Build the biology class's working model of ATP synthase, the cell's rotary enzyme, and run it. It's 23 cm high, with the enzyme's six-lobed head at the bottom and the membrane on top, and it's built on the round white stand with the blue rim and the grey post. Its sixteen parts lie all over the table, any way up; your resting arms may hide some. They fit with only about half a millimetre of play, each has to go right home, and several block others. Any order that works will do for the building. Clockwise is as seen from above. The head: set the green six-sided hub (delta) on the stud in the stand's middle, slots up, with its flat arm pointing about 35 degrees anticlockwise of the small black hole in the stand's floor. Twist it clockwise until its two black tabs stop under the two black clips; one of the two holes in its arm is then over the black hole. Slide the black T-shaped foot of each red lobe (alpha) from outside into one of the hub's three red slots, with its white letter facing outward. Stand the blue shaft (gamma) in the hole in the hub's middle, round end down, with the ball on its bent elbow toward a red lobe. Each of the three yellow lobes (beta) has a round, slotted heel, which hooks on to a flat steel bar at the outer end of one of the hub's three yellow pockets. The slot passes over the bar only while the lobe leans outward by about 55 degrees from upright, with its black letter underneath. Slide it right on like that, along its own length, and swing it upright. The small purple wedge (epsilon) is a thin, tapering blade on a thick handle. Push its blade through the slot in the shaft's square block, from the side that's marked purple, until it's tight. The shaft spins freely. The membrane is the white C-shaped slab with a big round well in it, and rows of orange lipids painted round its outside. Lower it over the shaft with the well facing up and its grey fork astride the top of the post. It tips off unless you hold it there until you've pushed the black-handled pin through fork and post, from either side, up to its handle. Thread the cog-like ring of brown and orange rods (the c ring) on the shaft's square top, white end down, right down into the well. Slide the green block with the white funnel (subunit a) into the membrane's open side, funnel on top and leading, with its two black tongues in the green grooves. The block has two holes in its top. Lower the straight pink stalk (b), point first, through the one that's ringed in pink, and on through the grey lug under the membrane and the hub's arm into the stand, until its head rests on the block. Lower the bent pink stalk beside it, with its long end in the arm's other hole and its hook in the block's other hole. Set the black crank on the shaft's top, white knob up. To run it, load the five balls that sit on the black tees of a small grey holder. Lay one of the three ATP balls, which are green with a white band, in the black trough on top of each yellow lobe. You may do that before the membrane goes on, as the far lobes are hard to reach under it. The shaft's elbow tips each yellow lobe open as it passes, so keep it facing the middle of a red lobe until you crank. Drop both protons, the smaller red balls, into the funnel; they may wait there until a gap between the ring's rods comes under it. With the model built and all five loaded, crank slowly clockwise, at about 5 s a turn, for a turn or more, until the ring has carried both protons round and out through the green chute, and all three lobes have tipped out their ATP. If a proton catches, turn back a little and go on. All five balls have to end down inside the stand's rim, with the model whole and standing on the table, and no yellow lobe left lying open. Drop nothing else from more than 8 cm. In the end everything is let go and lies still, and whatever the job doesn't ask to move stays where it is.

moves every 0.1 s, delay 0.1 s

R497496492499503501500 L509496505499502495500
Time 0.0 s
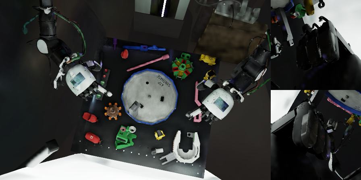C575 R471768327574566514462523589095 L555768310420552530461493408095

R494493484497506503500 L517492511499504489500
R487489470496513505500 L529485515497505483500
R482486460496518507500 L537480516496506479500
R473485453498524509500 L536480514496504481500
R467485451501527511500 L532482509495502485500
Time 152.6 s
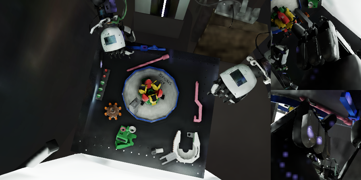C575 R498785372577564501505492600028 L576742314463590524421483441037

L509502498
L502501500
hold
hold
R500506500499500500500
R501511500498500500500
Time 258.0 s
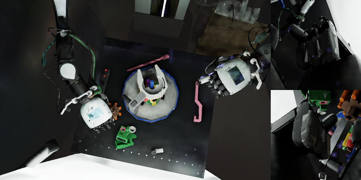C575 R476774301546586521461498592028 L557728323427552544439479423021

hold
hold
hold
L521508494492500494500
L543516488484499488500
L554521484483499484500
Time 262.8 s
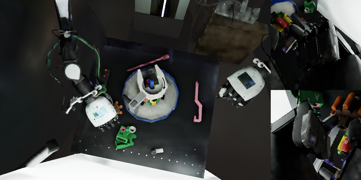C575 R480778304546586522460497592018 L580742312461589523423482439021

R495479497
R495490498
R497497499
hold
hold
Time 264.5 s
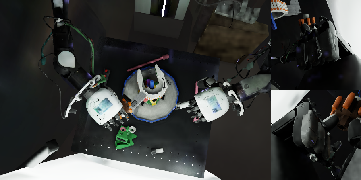C575 R490738298552584518446515583018 L544740308438555556429492430087

R556465528502475506490 L499503499501500500505
R555479541504473509490 L501502499500499499505
R545496547504475510490 L502502499
R537505547503477510490 L502501499
R522507535502485507490
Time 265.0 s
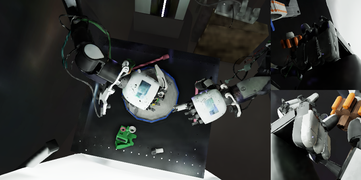C575 R512728313531586540418503557018 L544741307438555556430493429089

R510506522500491504490
R503503509499496501490
R499502503
hold
hold
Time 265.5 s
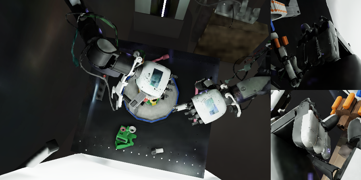C575 R516730321522587544412498548018 L544741307438554556430493429089

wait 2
R499501498501501500490
R499502497501502499490
R499505497
R500506498
R499506499
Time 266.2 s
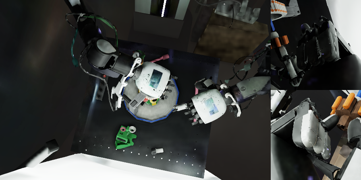C575 R516731320523587544412499548018 L544741307438554556430493429089

R499506499
R499507499
R500504500
R500505500
R500506499
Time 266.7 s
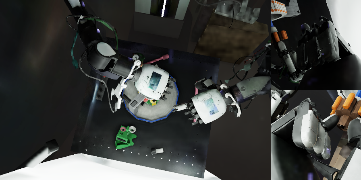C575 R516734320523587544413498549018 L544741307438554556430493429089

R500505500
R500506501
R500507500
R500505500
hold
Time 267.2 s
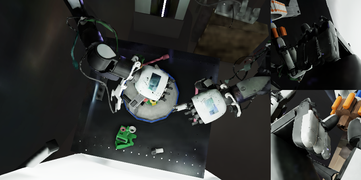C575 R516737320523587544413498549018 L544741307438554556430493429089

hold
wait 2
R501503500
R501506499
R501505500
R501506500
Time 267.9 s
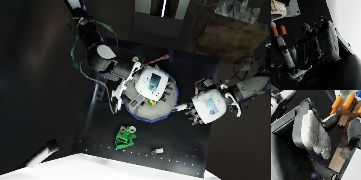C575 R516738320524587544413499549018 L544741307438554556430493429089

R501507499
R501506500
R501505500
R501506499
R502505499
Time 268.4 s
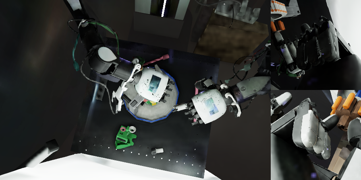C575 R516741320524587544413499549018 L544741307438554556430493429089

R501506500
R500507500
R499507499
R499509500
R499512500
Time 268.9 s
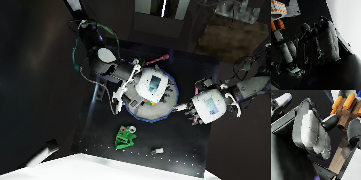C575 R517742320525586544413500549018 L544741307438554556430493429089

R499510500
R500507500
R500507500
R500506500
R500506500
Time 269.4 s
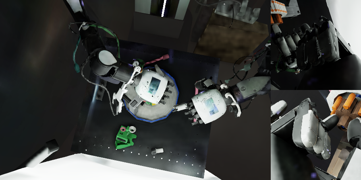C575 R516746320524587544413499549017 L544741307438554556430493429089

R500507500
R500506500
R500506500
R500507500
R500506500
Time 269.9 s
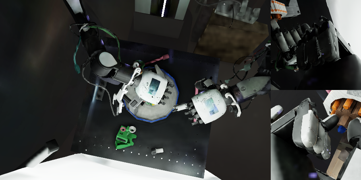C575 R516749320524587544413499549017 L544741307438554556430493429089

R500503500
hold
hold
hold
R500501500500500500518
R500500500500500500518
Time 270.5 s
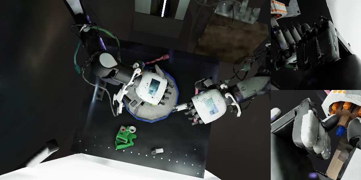C575 R516750320524587544413499549017 L544741307438554556430493429089

R501500500500500500515
R500500500500500500509
R500500500500500500506
R500500500500500500505
R500500500500500500505
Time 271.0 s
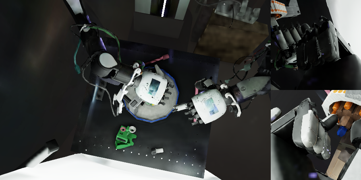C575 R516750320524587544413499549025 L544741307438554556430493429089

R499495498500500500505 L512501502495501498500
R498490495 L524502504491501495500
R498480490500500499540 L544503507485501491500
R499472486499500498540 L559502508479501488500
R517466483493498488540 L567501510478501487500
R534463483488497478526 L569501510478500488500
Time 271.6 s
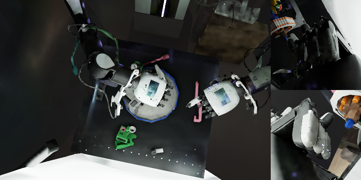C575 R516743316527587542413503549053 L560743309450575543425487435089

R540464478487501470517 L555501509482500491500
R537467472486505467510 L543501509488499493500
R520473459487515468507 L524501506494499496500
R506477450490521470505 L508499504
R486491446494526477505 L500499502
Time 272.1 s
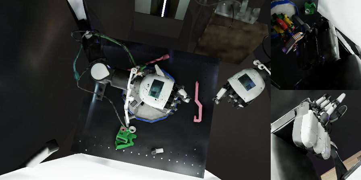C575 R531724301569571513433558546070 L580744312462589523423483438089

R475503446497529482500 L498499501
R466524457502527489500
R462539468506523494500
R460551479509519498500
R458553485510518498500
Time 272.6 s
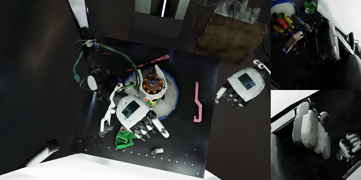C575 R515733278580554474474570567071 L580743312461589523423482439089

R460552491510515499500
R462549495511514499500
R463548499510513500500
R465547502511512500500
R463552507512512500500
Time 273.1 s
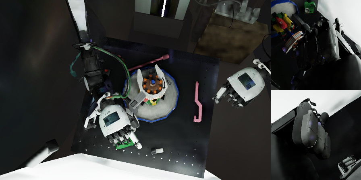C575 R500754276575557466491559580071 L580743312461589523423482439089

R462555510513513500500
R466554515513511499500
R472550519513509497500
R482537517510506497500
R489526514507504498500
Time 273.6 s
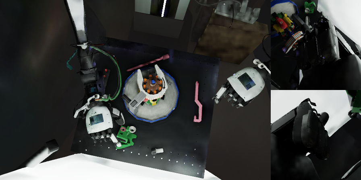C575 R485778281570563465508542591071 L580743312461589523423482439089

R495513507504502499500
R498503502
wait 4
R505502497
R508506496499499499500
R509506496
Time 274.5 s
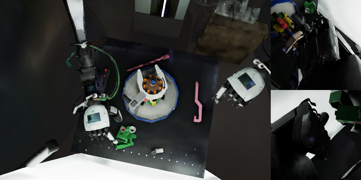C575 R483783284570563467511537592071 L580743312461589523423482439089

R510507497
R509508497
R509507497
R507506498
R508506499
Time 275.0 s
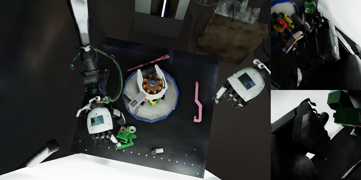C575 R486784281570563466510538592071 L580743312461589523423482439089

R509508499
R508508499
R508508501
R507508503502499498487
R507508503502499498487
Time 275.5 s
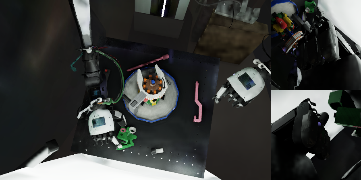C575 R487784280570562465510540591070 L580743312461589523423482439089

R506508503502499499490
R506509504502499499495
R506509505
R506509505
R506510505
R504509504
R505510504503499499460
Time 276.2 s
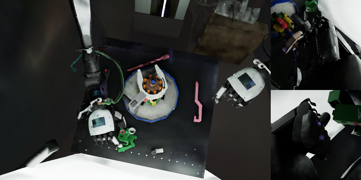C575 R487784279570562465510540591062 L580743312461589523423482439089

R506510505503499499460
R505510505503500499460
R504513505503499502467
R502515506504498504479
R500517507504499505487
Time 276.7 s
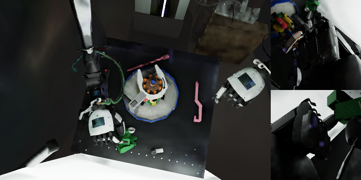C575 R489781278574556463514542590011 L580743312461589523423482439089

R499518507505499505500
R498519508505499505500
R497519508505499504500
R497519508505499504500
R497519508505499505500
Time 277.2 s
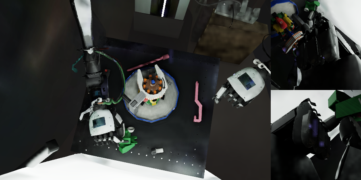C575 R489781278574556462513542590001 L580743312461589523423482439089

R497519508505499505500
R497519508505499505500
R497519508505499505500
R497519508505499505500
R497519508505499505500
R497519508505499505500
R497519508505499505500
R497517506505499505500
R496514504505499505500
R495511501505499505500
R495507499505499505500
R492501499504499505500
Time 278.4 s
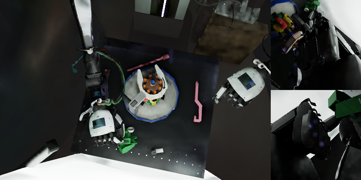C575 R489781278574557464512541590001 L580743312461589523423482439089

R489495500503500504500
R486491501502500503540
R485488501501501502540
R486489499500501502540
R490489497498501501528
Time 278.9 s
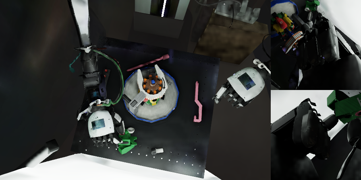C575 R487780279572562468510536593023 L580743312461589523423482439089

R493491497498501500519
R496491497498501500512
R497492497498500500509
R497491497498500499507
R496493497498501500506
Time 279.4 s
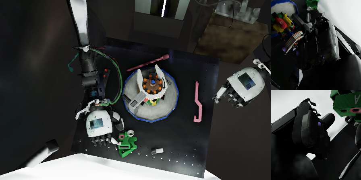C575 R486780279571563469510536593041 L580743312461589523423482439089

R496496498498501500505
R498498499
hold
hold
hold
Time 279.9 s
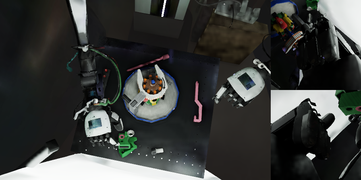C575 R485778278571562467510538592042 L580743312461589523423482439090

R500490500499497501540
R500479499498495501540
R504477501499489506540
R509481504501484509528
R507492505504483514519
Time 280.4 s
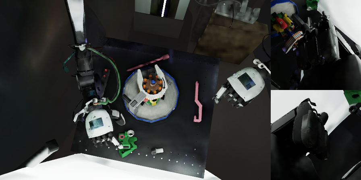C575 R488772279573564475498538593077 L580743312461589523423482439090

R504499504506485517512
R504507501507489519508
R508512499508491519506
R509515497508493519505
R508515494507495521500
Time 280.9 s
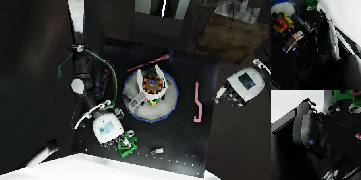C575 R491776282554584503469517593088 L580743312461589523423482439090

R500509489505499521500
R492504486503502522500
R498498482500503520500
R508494480498502519500
R515510486499501512500
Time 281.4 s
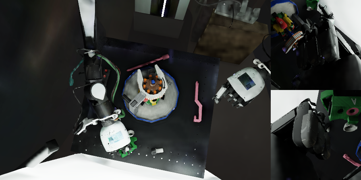C575 R487778277527596508470501595089 L580743312461589523423482439090

R520527492501499507500
R517531498503499502500
R513525501
R513512500
R510504500
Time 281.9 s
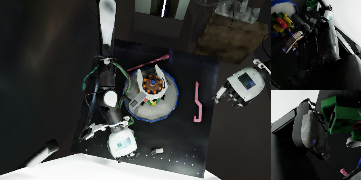C575 R490786274517598508470497595089 L580743312461589523423482439090

R507501500
R504500500
hold
hold
hold
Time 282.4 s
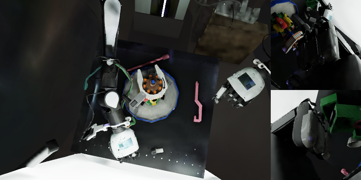C575 R492787274518598509470497595089 L580743312461589523423482439090

hold
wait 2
R498500505499501499500
R496499509
R486498511499497500500
R472498509498495501500
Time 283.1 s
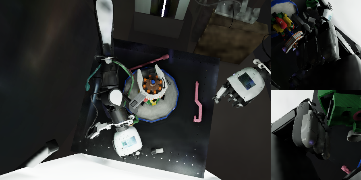C575 R495787276520598509468498595089 L580743312461589523423482439090

R468499508499496500500
R471500509501496500500
R476501509501495500500
R479500509500494500500
R480501510501494500500
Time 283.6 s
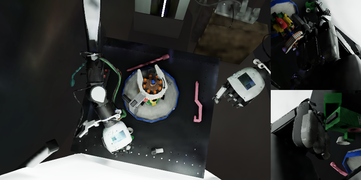C575 R485786279518598509459500591089 L580743312461589523423482439090

R479502510501494500500
R478502510500494500500
R478502509500494500500
R478501510501494500500
R479501509501494501500
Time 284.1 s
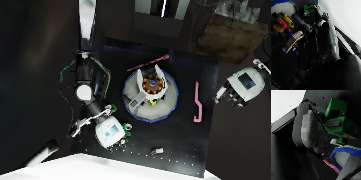C575 R478786283518598511448500586089 L580743312461589523423482439090

R481501510500496501500
R483502510500498500500
R483501512
R482501513
R482501512
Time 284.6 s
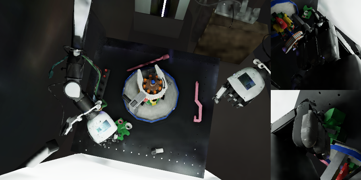C575 R471786287518598512444500583089 L580743312461589523423482439090

R484501511
R486500509
R491500505
R492500504
R493500505
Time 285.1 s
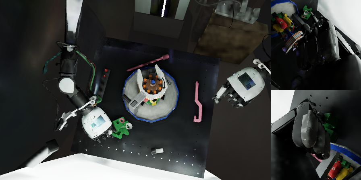C575 R467786291517598512444500583089 L580743312461589523423482439090

R492500506
R491500506
R492501505
R495501503
R498500502
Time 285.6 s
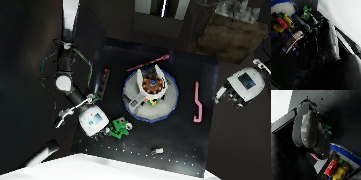C575 R464787293517598512444500583089 L580743312461589523423482439090

hold
hold
hold
hold
R498496498
R496493496
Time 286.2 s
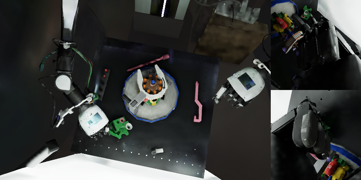C575 R464786293517598512444499583089 L580743312461589523423482439090

R492485493
R489478490499500499500
R511470491498500496460
R534466493498500493460
R545478497499498494470
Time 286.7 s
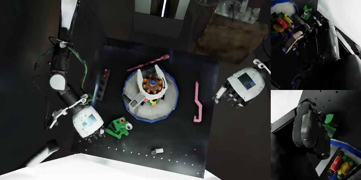C575 R463778291520597512446501584073 L580743312461589523423482439090

R540493500500498496486
R529503502502500499500
R522505502
R519503500501500500500
R512502500
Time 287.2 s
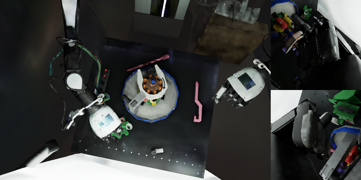C575 R478775290525596513445503584052 L580743312461589523423482439090

R511504500
R509505500501500500500
R508506501
R509506501
R509506501502500500500
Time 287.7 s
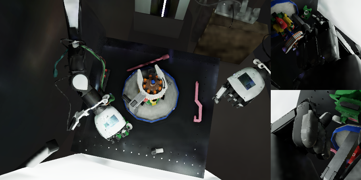C575 R482777290525596514445502584052 L580743312461589523423482439090

R509506500
R508505500
R505503500
R502501500
hold
